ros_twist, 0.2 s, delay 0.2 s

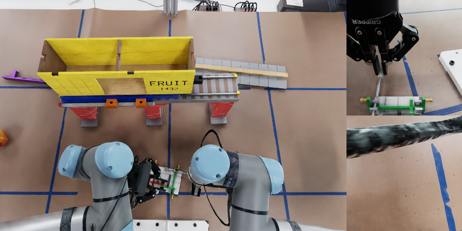R 257 -100 29, 1 -1 -100, -98 22 -1, 12. L 228 13 43, -16 -69 -71, -97 22 0, 26. Camera 188 -17 806, 35 -1 -94, -1 -100 1

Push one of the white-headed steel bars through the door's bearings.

right_twist: {linear: {x: -0.010, y: -0.037, z: -0.006}, angular: {x: 0.00, y: 0.00, z: 0.00}}
right_gripper: {position: 0.023}
left_twist: {linear: {x: 0.000, y: 0.000, z: 0.000}, angular: {x: 0.00, y: 0.00, z: 0.00}}
left_gripper: {position: 0.001}
